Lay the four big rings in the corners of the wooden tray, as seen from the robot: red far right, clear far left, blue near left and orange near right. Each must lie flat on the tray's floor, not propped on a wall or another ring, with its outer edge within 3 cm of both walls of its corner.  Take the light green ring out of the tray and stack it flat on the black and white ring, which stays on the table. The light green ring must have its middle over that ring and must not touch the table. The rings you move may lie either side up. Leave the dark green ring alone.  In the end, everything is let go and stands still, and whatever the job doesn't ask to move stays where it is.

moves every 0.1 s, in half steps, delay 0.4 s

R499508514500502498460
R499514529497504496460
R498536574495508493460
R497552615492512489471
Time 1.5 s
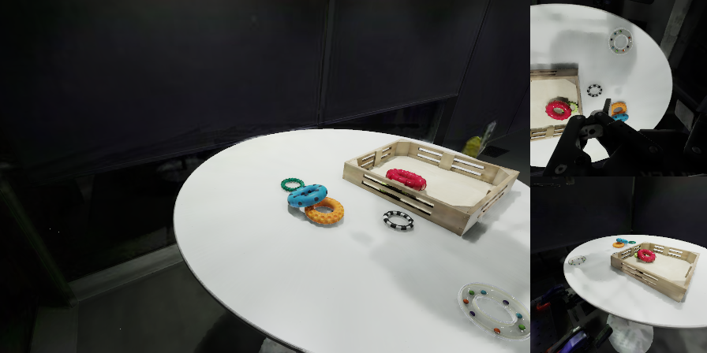C529 R587521315461592505427473437089e690457219

R495570656489514484481
R492580683486514480491
R488588698486514478500
R485592704485514476500
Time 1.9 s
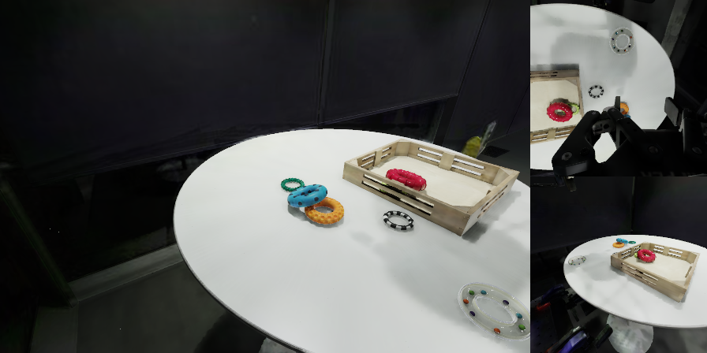C529 R587524319462592505424472441055e685453225

R484594707485514476500
R483592705486514478500
R483590705486514478500
R485590704486514478500
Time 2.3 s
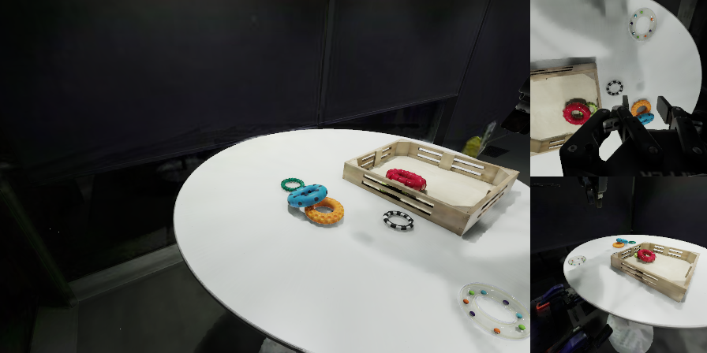C529 R587536342470595502417475450046e669443244

R486598684488512480500
R484606664486512482500
R485594617489508486500
R485576580492506489500
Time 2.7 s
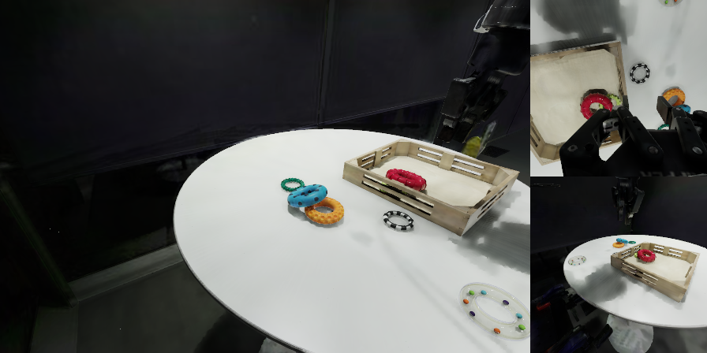C529 R585549369479598497411479459046e650441271

R486540547495504493500
R491510526
R495490515
R498482509
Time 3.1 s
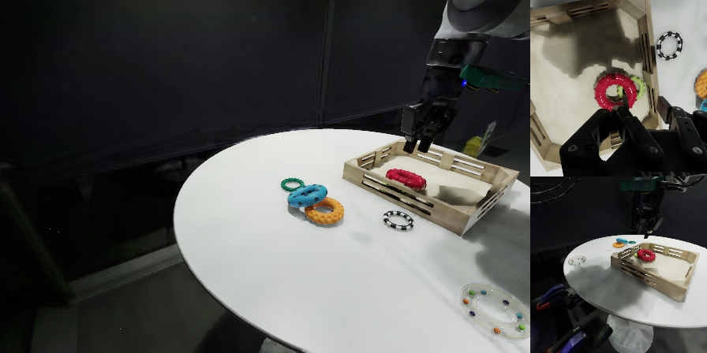C529 R584566387486599493408484463046e638448290

R499484506
R501488504
R501490504
R502494502
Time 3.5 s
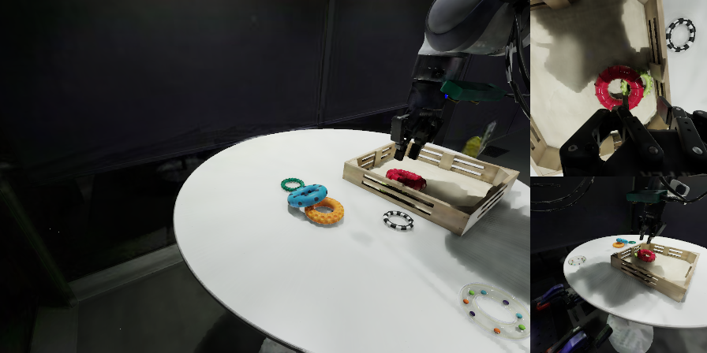C529 R583569390487599492408485464046e634452296

R504498501
hold
hold
hold
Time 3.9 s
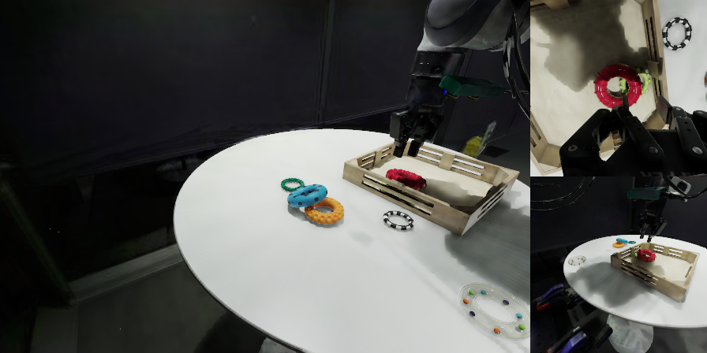C529 R583567390487599492408485465046e634452296

hold
hold
R498524498502500502500
R495546497507500503500
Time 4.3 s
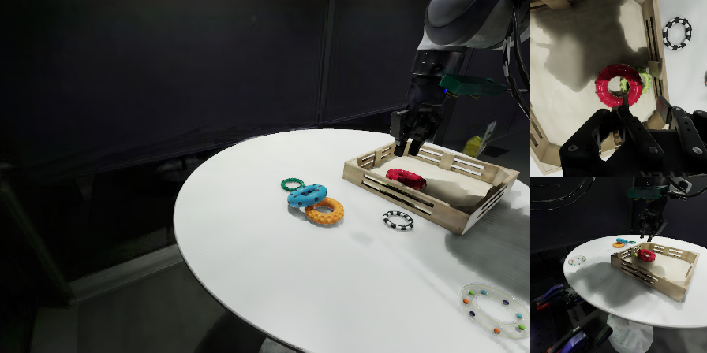C529 R583567391487599492408485465046e634452296

R493574495509502504500
R488594492511500506500
R486586490509500506500
R484570491505500507500
R484548493503500507500
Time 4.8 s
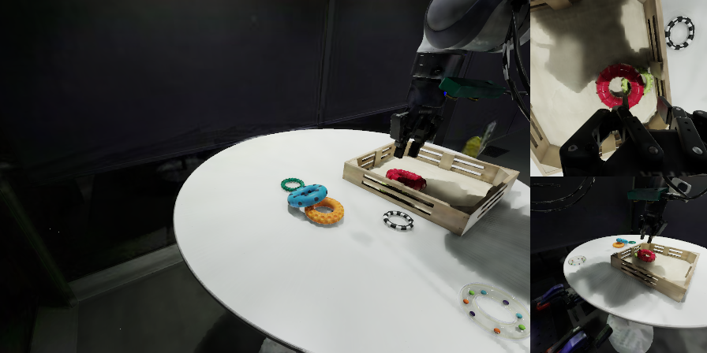C529 R583569391487599493407486465046e634452296

R485532497503500507500
R487520498503498507500
R489516498503498507500
R489512498503498507500
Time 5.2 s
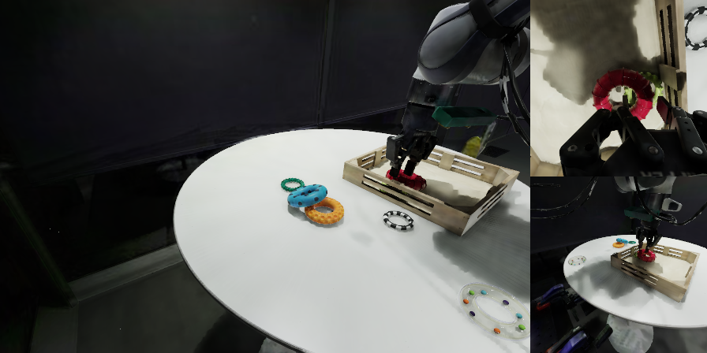C529 R583581390488599496407487465046e632455299

R491510498503498507500
R491508498503498507500
R491506496503498507500
R491506496503498506500
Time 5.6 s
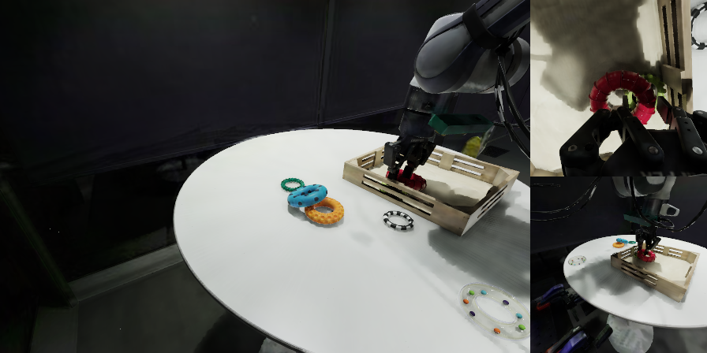C529 R582584390488599496407487466046e631456300

R491506496503498506500
R495506495501498506500
R497504496
hold
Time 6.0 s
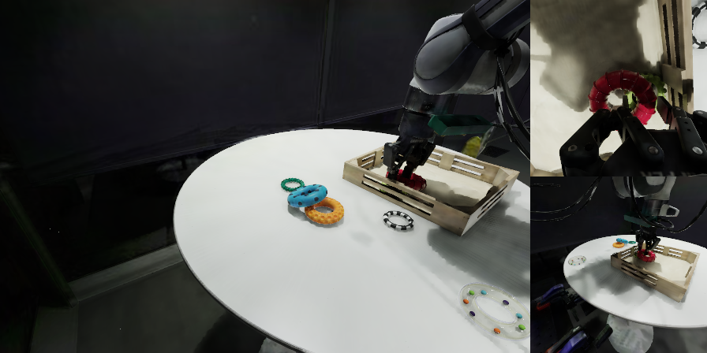C529 R582584390487599496407487466046e630456300

hold
hold
hold
hold
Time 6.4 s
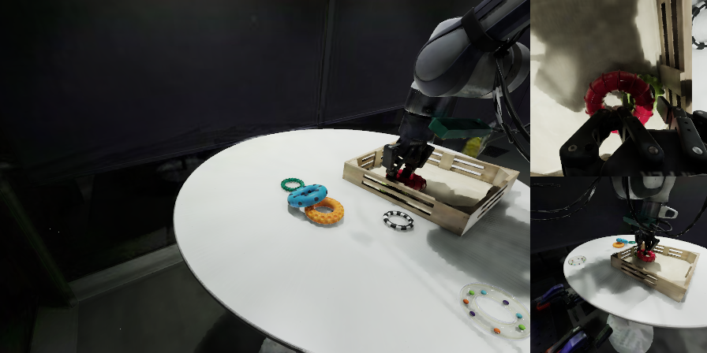C529 R581585389485599497408485465046e630456300

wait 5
R500496500500500500460
R500496500500500500460
R500496500500500500460
R500496500500500500467
R500496500500500500470
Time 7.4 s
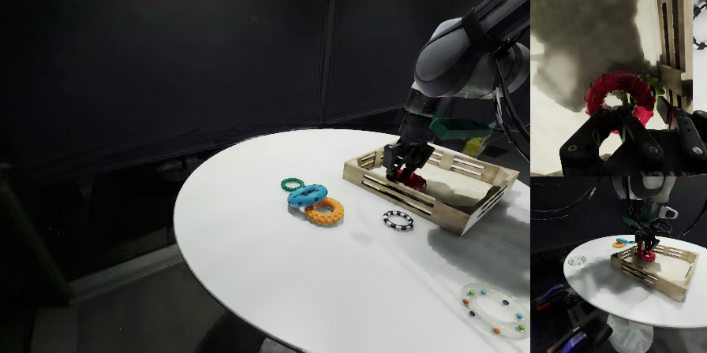C529 R581585389485599497408484465043e630456300

R500498500500500500470
R500484500500500500470
R502472500
R510442512501500496490
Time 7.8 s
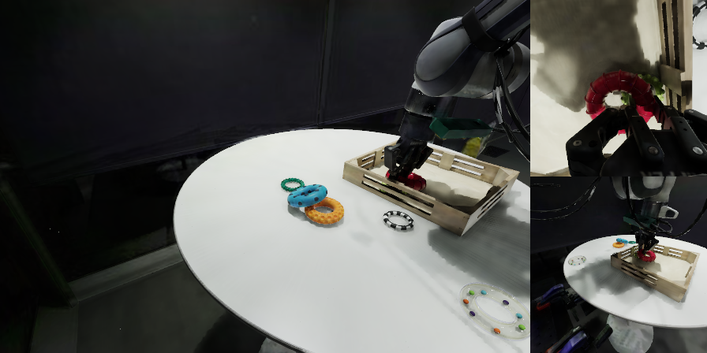C529 R581585390484599497408484465030e631456300

R519416525500500492490
R541420557501500484490
R557436587502502477490
R570468611503502471490
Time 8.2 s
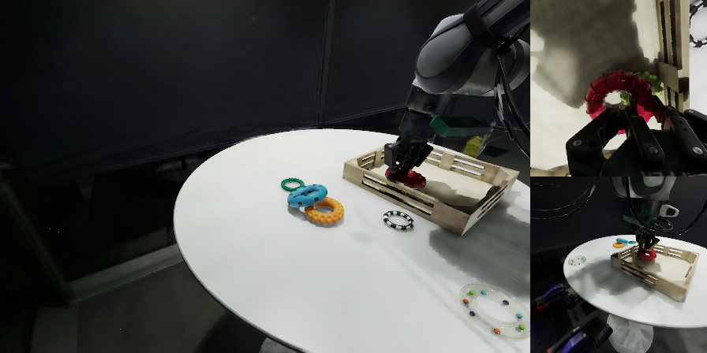C529 R580582390484599498408484465030e631455299

R575494626502504469490
R566518626502504469490
R560532623502504469490
R540540596501504473490
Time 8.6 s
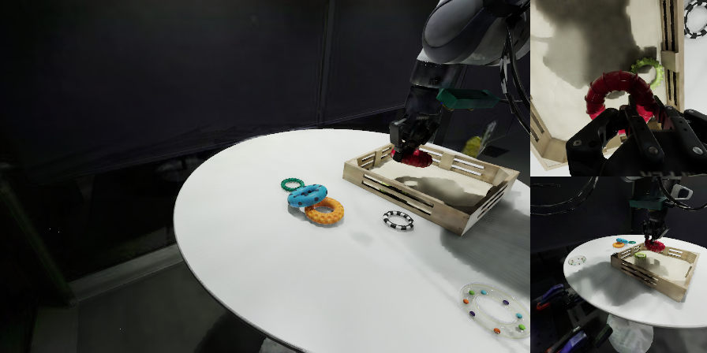C529 R587569399489599499408490463030e633454299

R524540573500504480490
R511532547501504484490
R506520531502504487490
R506512521500504488490
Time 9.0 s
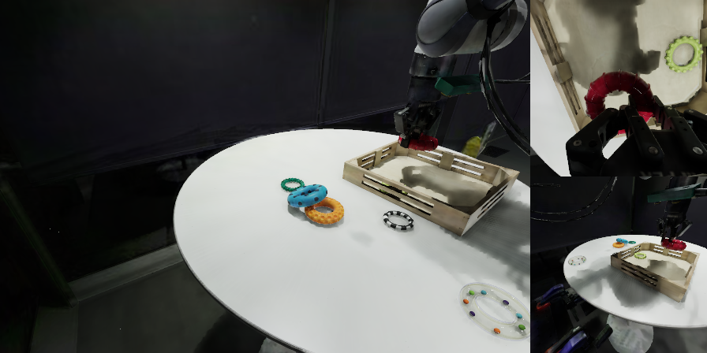C529 R597570413499600500407500463030e631460306

R507506515500504490490
R507506515500504490490
R508508513500504490490
R506508511500504492490
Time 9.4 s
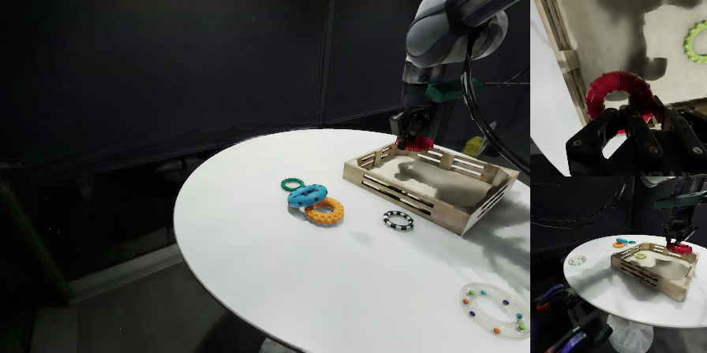C529 R597573418502600501407502463030e629464310

R501508508501502494490
R499506506
R498502502
hold
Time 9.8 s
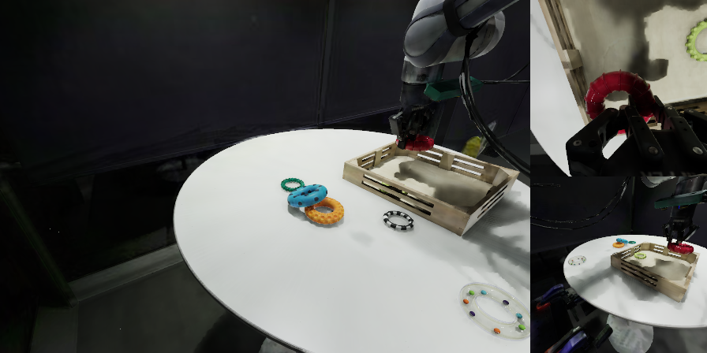C529 R598573418504600500407504464030e629465311

R499496496
R501496496
R501496496
R501498496
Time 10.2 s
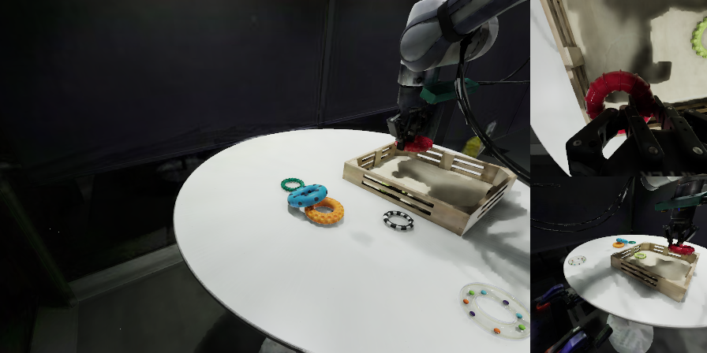C529 R598574420507600501407506465030e628466312

R501498496
R501498496
R501498496
R501498496
R501514494
R501530494
R501550494
R500568498
R496570503
R493568505
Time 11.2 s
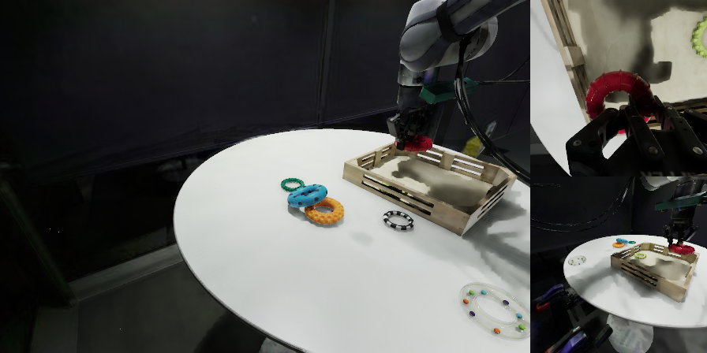C529 R598575419507600500407507465030e627467312

R491554506
R489542506
R489532506503500506490
R491526506503500506490
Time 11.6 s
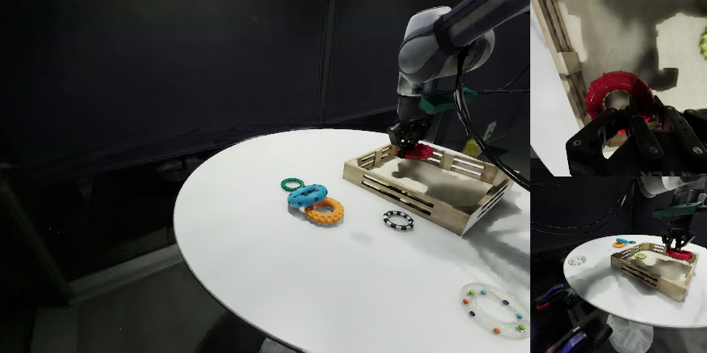C529 R599581418508600499407507464030e627468313

R491520506503500506490
R491518506503502506490
R491516506503502506490
R491516506503502506490
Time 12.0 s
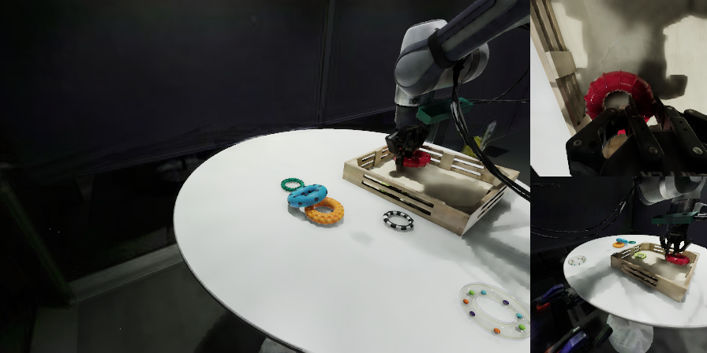C529 R599586418509600500407508464030e626470314

R491516506503502506490
R491516504503500506490
R493514503
R494510501
R498504500
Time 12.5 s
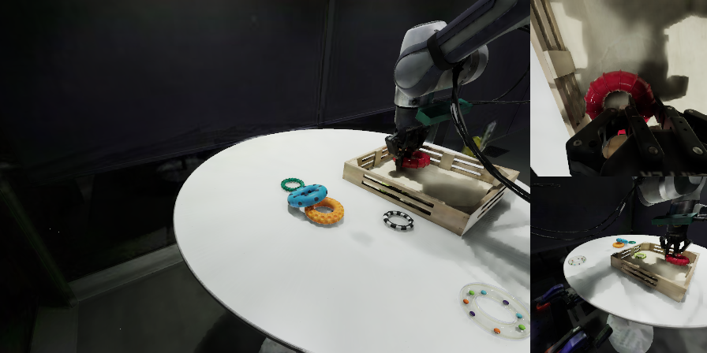C529 R599587419508600500407508464030e625471315

hold
hold
hold
hold
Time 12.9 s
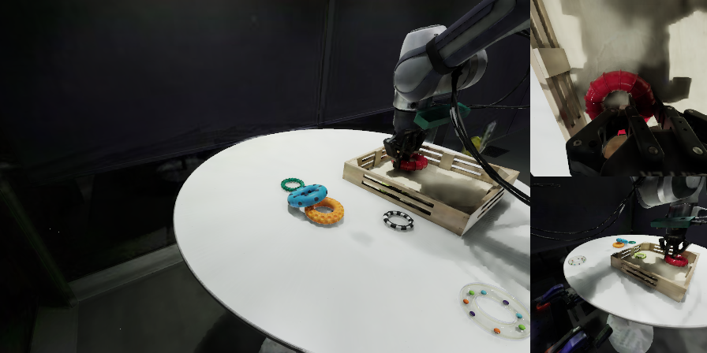C529 R598589419507600501407507464029e625471315

hold
R502500498498498500516
R502498498498498500516
R502498498498500500516
R500498498498500500509
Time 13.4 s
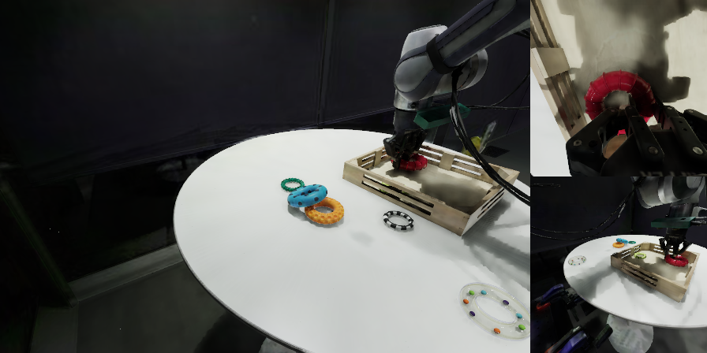C529 R598589419506600501407506465029e626471315

R498482500
R498468498
R490432488500512500500
R481398477500524500500
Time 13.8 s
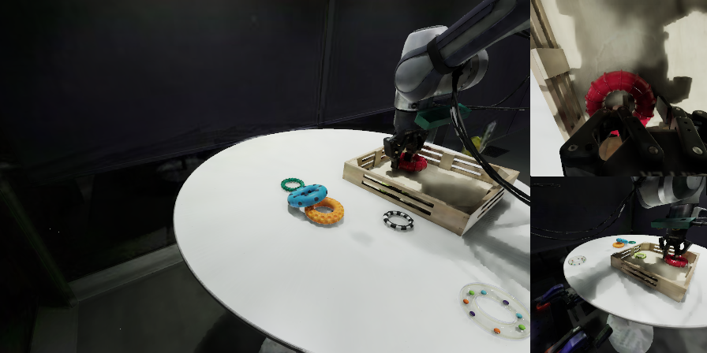C529 R598589419506600501407506465045e626471315

R466394449500554502500
R456406427500578502500
R451440401500598502500
R452468387500608502500
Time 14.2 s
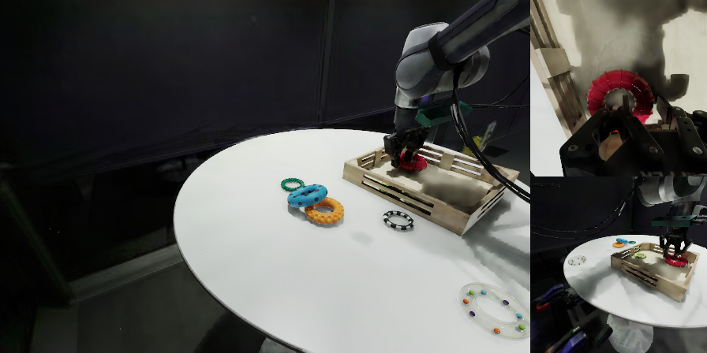C529 R598586419505600501406505466045e626470314

R456488382500616502500
R458492384502618502500
R464496397504610501500
R469496408505600503500
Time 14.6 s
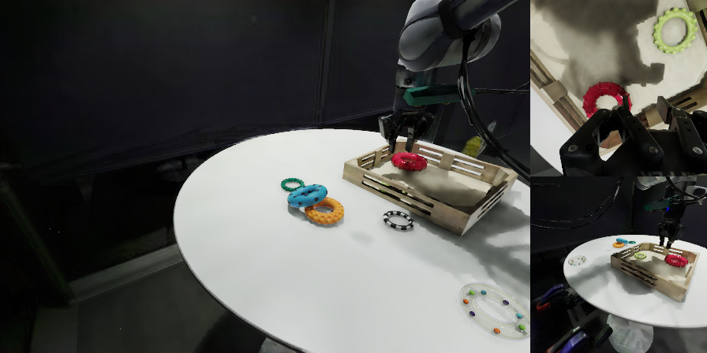C529 R589574409502600500400502508045e626462305

R481500432505574503500
R492504455505552503500
R501500475502532502500
R504496489502520502500
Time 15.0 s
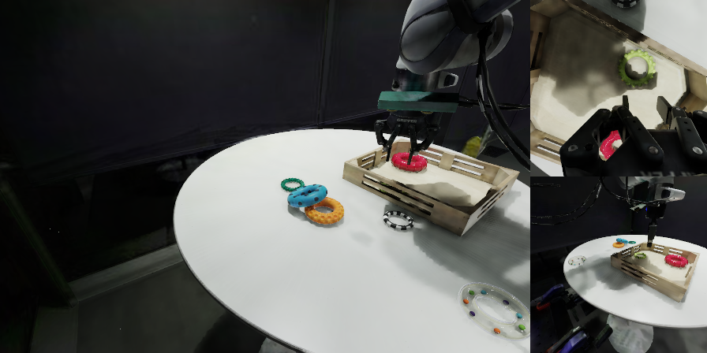C529 R582574395502600498416502554045e624457298

R504492497502514500500
R502488500504510499500
R500488498504508499500
R500488498504508499500
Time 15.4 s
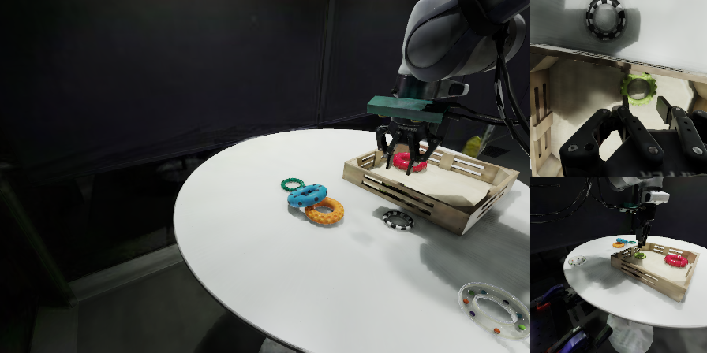C529 R580576388500600498431501572045e624454293

R499490496
R500492498
R502496500
hold
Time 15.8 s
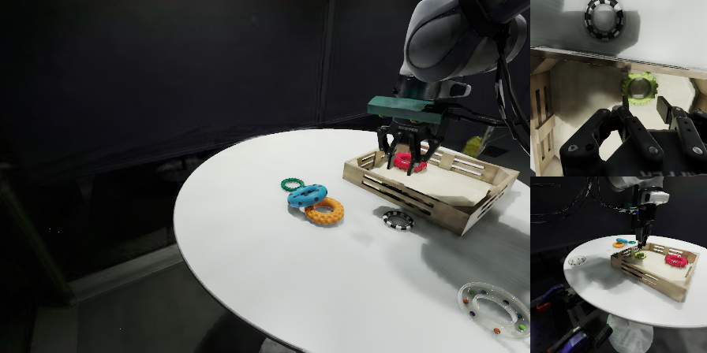C529 R580576388500600499434501575045e625454293

R504502501
hold
hold
hold
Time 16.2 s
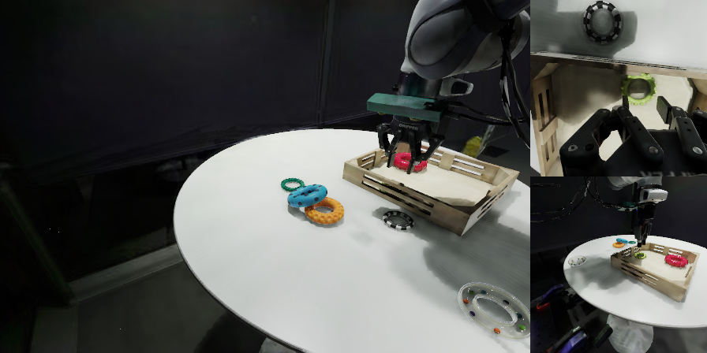C529 R580575388500600500435500576045e625453292

hold
R497504505500498500535
R493508505500498500535
R493522505500498500532
R495536505500498500523
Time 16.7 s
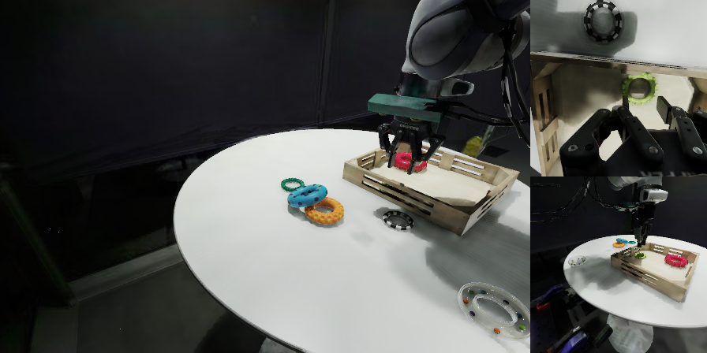C529 R580575388500600500435500576045e625453292

R495560505500498500513
R495578505
R495578505
R493570505
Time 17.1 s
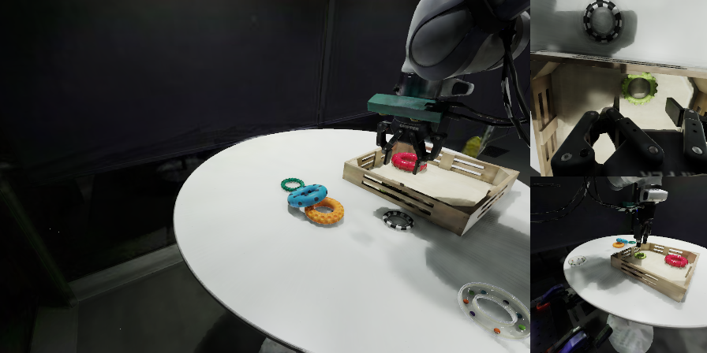C529 R580576388500600500435500576077e624454292

R491554508
R491542508
R491530508497500505500
R491524508497500505500
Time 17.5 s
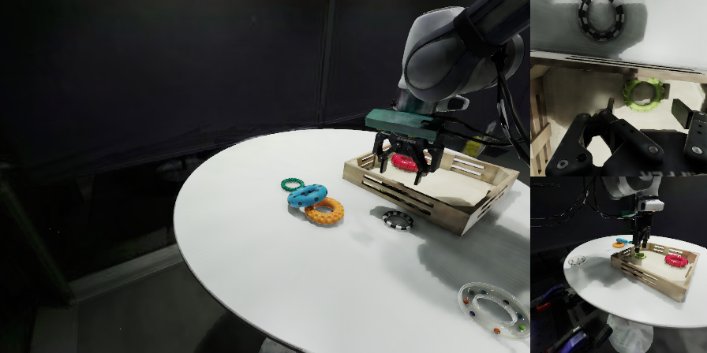C529 R581585387502600501435500576081e622456294

R491520508497500505500
R491516508497500505500
R491514508497500505500
R491514508497500505500
